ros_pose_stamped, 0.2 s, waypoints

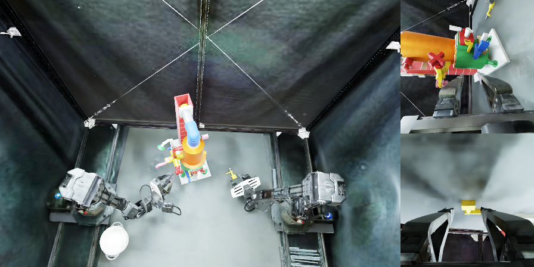R 149 -207 24, 57 29 -77, -45 89 -1, 39. L 117 105 115, 75 -63 -18, -29 -7 -95, 32. Camera -207 7 1226, 44 -2 -90, 4 -100 4
right_pose: {position: {x: 0.1493, y: -0.2073, z: 0.0236}, orientation: {x: -0.219, y: 0.914, z: 0.076, w: 0.332}}
right_gripper: {position: 0.0388}
left_pose: {position: {x: 0.1166, y: 0.1055, z: 0.1154}, orientation: {x: -0.407, y: 0.653, z: -0.607, w: 0.199}}
left_gripper: {position: 0.0322}

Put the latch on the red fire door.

right_pose: {position: {x: 0.1538, y: -0.2071, z: 0.0130}, orientation: {x: -0.220, y: 0.915, z: 0.070, w: 0.330}}
right_gripper: {position: 0.0400}
left_pose: {position: {x: 0.1164, y: 0.1054, z: 0.1152}, orientation: {x: -0.407, y: 0.653, z: -0.607, w: 0.199}}
